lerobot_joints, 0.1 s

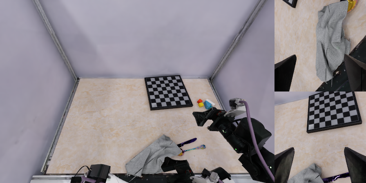R joints 19 34 51 -31 8 21, 246 -236 301, 95 18 -26, 9 -94 -33, 88. L joints -103 111 103 -72 -55 -30, 47 -83 199, 78 -28 -57, -62 -49 -61, 87. Camera -46 76 835, 62 -1 -78, 0 -100 1
{"right_j1.pos": 18.7, "right_j2.pos": 34.2, "right_j3.pos": 50.7, "right_j4.pos": -30.6, "right_j5.pos": 8.3, "right_j6.pos": 21.4, "right_grip.pos": 100, "left_j1.pos": -103.2, "left_j2.pos": 111.3, "left_j3.pos": 102.7, "left_j4.pos": -71.8, "left_j5.pos": -55.4, "left_j6.pos": -29.8, "left_grip.pos": 99}

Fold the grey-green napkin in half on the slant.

{"right_j1.pos": 18.7, "right_j2.pos": 34.2, "right_j3.pos": 50.7, "right_j4.pos": -30.6, "right_j5.pos": 8.3, "right_j6.pos": 21.4, "right_grip.pos": 100, "left_j1.pos": -103.2, "left_j2.pos": 110.8, "left_j3.pos": 102.8, "left_j4.pos": -72.1, "left_j5.pos": -55.7, "left_j6.pos": -29.9, "left_grip.pos": 100}
